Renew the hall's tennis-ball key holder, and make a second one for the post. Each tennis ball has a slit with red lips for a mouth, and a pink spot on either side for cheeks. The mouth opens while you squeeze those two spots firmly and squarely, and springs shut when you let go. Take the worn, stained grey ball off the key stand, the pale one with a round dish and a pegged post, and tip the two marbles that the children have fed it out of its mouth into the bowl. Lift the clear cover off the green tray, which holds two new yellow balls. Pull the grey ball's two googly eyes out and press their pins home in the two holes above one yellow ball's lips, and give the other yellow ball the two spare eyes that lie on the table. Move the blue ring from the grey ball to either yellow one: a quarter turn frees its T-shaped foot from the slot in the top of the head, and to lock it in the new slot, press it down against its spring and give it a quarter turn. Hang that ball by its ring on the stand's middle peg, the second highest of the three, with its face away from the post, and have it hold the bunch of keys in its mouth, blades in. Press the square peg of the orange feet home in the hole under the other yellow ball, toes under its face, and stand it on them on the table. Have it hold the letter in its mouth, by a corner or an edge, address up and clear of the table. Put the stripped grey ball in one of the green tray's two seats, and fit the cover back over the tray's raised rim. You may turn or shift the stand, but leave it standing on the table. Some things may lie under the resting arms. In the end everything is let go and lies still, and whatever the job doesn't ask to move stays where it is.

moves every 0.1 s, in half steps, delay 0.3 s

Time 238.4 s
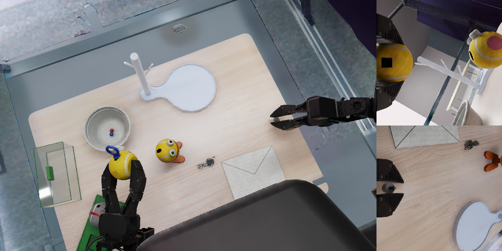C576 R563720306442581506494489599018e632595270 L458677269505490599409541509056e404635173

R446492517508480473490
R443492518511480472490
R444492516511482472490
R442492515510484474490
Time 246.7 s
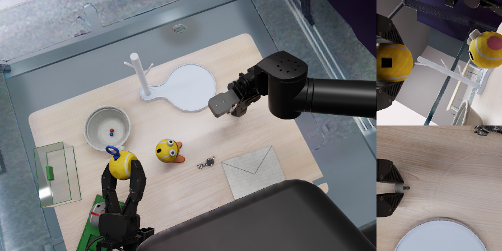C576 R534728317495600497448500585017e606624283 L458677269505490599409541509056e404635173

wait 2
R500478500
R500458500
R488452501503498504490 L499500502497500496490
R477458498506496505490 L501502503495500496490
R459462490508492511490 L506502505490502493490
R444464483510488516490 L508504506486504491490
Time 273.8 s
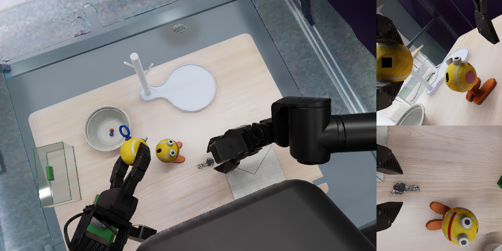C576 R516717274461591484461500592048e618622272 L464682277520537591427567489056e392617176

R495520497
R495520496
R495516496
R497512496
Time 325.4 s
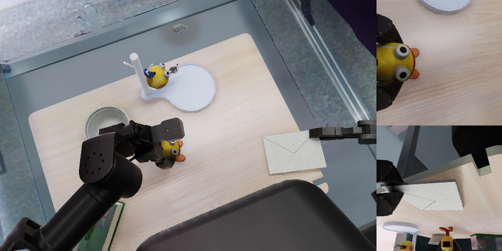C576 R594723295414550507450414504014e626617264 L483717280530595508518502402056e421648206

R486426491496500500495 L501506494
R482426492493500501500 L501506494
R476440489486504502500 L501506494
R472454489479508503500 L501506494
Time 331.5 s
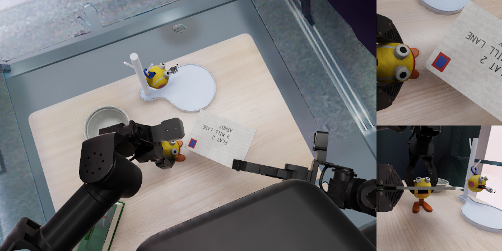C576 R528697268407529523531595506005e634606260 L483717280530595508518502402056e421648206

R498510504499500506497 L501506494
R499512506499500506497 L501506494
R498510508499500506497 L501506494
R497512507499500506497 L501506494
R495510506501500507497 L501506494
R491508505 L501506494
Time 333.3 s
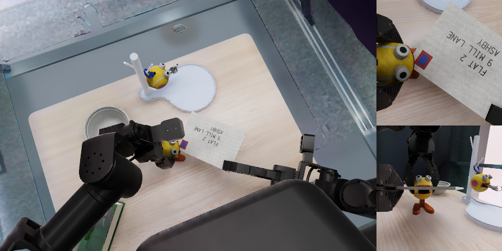C576 R522702268405522523524597504005e631615257 L483717280530595508518502402056e421648206

L501506494
L501506494
L501506494
L501506494
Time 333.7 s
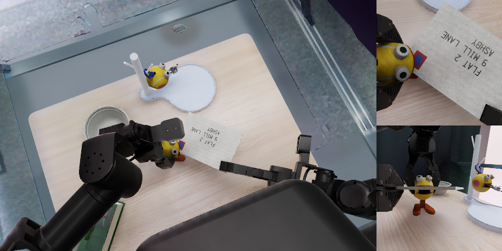C576 R520702268405522523524597505005e630617257 L483717280530595508518502402056e421648206

L501506494
L501506494
L501506494
L501506494499502502537
L501506494499502502537
L500504496498500499530
L501500498498500499512
hold
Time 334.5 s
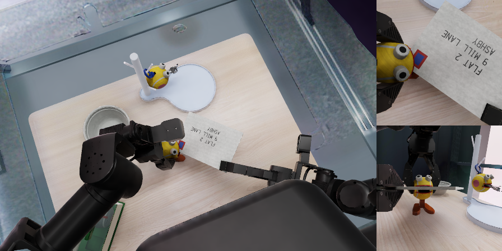C576 R520702268405522523524597505005e630617257 L483717280530595507518502402070e421648206

hold
hold
hold
L495480497
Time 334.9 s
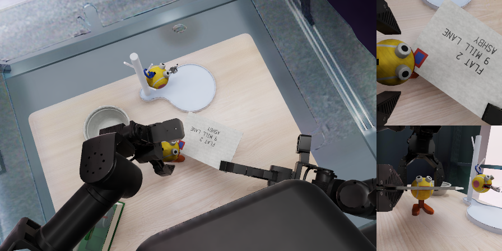C576 R520702268405522523524597505005e630617257 L483717280530595507518501402092e420648206

L488458497
L480436500
L476424500
L474418503
L475418502
L477430502
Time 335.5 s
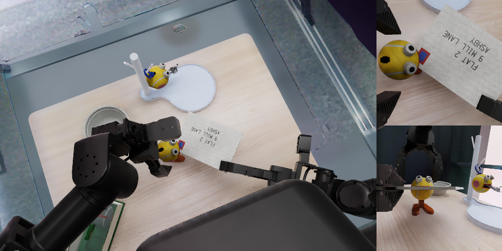C576 R520702268405522523524597505004e630617257 L480709278530595505518500402092e417646207

L479442501
L488468501
L496488505
Le492492503
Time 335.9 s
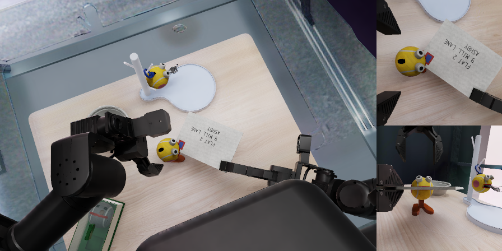C576 R520702268405522523524597505004e630617257 L476694278530595506518500402092e412642208

Le492492503
hold
hold
hold
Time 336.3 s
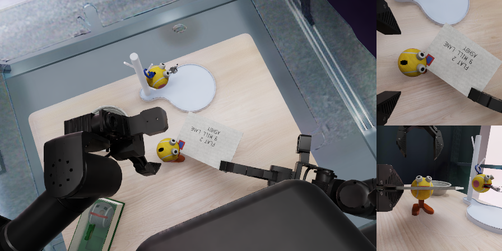C576 R520702268405522523524597505004e630617257 L475691278530595506518501402092e410640209

R500506500500500500540
R502512501500500500540
R500506500499498502534
R500504500499498502516
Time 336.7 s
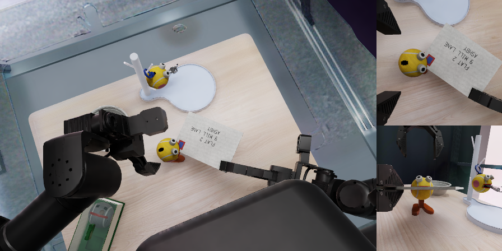C576 R520703268405522523524597505007e630617257 L475691278530595506518501402092e410640209

R502508501501500503505
R502506501
hold
R498496499
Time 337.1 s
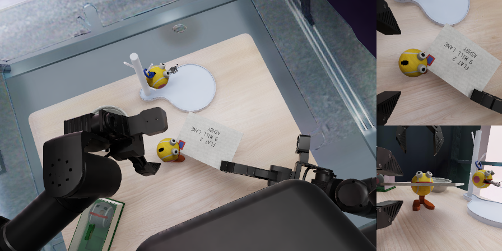C576 R521705268405523523525597504044e629618256 L475691278530595506518501402092e410640209

R496494498
R496494498
R498496499
R498496499
R498496499
R498496499
R498496499
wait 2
R515492496500500500517
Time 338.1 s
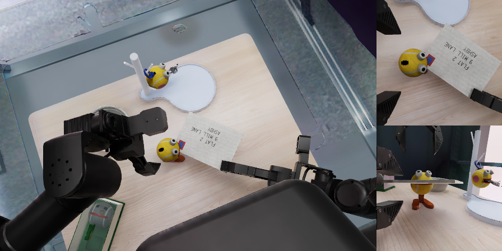C576 R521706268405522523524597504044e629619256 L475691278530595506518501402092e410640209

R533484491500500500517
R548484487501500498512
R551484484499500497505
R554484483499500497521
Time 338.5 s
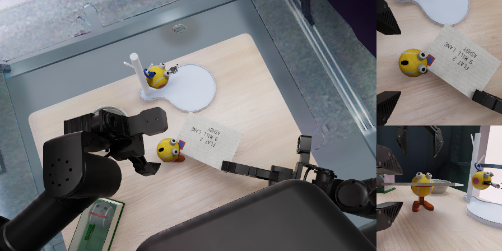C576 R522704268405521523523597505052e630617256 L475691278530595506518501402092e410640209

R555482486499500497521
R553484485498500499516
R546486486498500499506
R539488487
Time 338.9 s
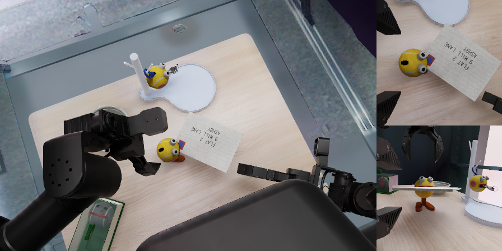C576 R532700266405522523523597505069e633610258 L475691278530595506518501402092e410640209

R534490489
R521496492
R518498495
R517494497
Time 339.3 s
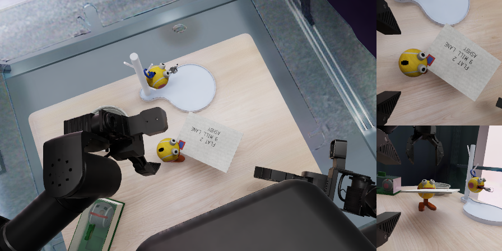C576 R540697263405521523523597505080e635604259 L475691278530595506518501402092e410640209

R518496495
R516496494
R518496495
R518496495
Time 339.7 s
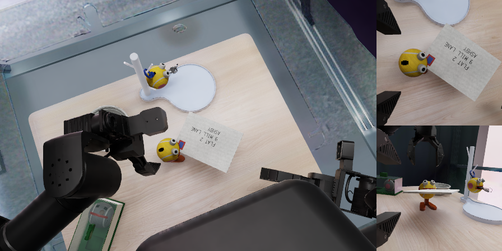C576 R543696263405522523523597504080e635602260 L475691278530595506518501402092e410640209

R515498496
R508500497
R504500500
hold
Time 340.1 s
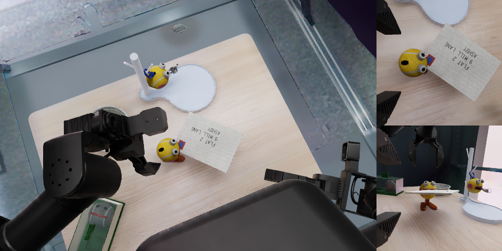C576 R546694262405522522523597504080e635600260 L475691278530595506518501402092e410640209

hold
hold
hold
hold
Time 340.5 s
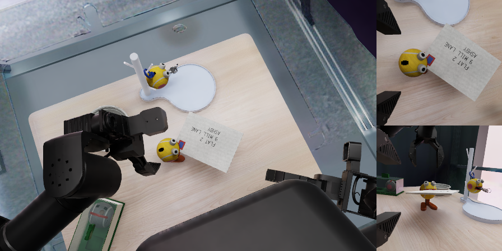C576 R546694262405522522523597504080e635600260 L475691278530595506518501402092e410640209

hold
hold
hold
hold
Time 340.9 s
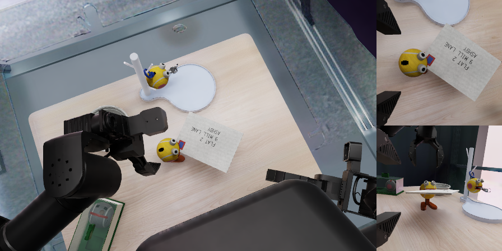C576 R547694262405522523524597504080e635600260 L475691278530595506518501402092e410640209

hold
hold
hold
hold
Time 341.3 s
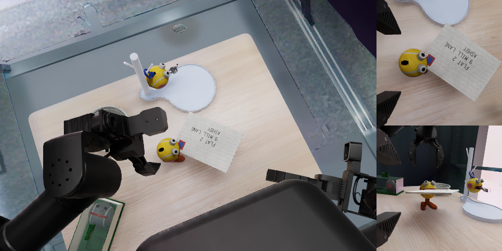C576 R547694262405522523524597504080e635600260 L475691278530595506518501402092e410640209

done
